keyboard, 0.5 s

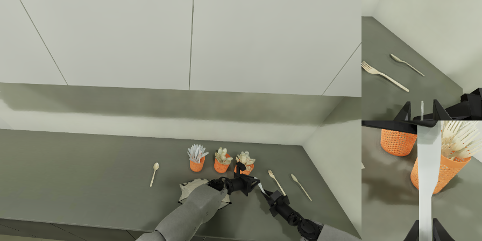R 426 772 314, -32 39 86, 81 -36 46, 13. L 373 704 344, 97 8 21, 22 -54 -81, 20. Base. Camera 884, 0 67 74, 100 0 0

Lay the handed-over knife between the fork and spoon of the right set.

R> x6 L> a22 r12 s3 i1 q1
